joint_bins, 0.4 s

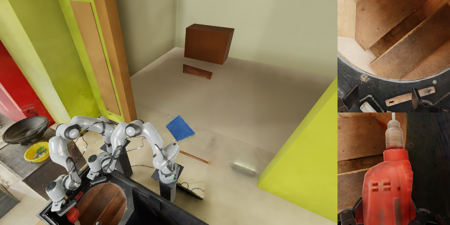R joints -17 46 22 -113 -23 161 -61, 617 -228 38, 10 16 -98, 98 -17 8, 78. L joints -102 48 42 -113 -53 144 -76, 316 -188 71, 6 -4 -100, 76 -64 7, 90. Camera 617 687 1507, -66 -36 -66, -48 88 0

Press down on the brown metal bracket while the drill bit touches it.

120 119 135 119 133 123 125 106 128 128 128 128 128 128 128 255
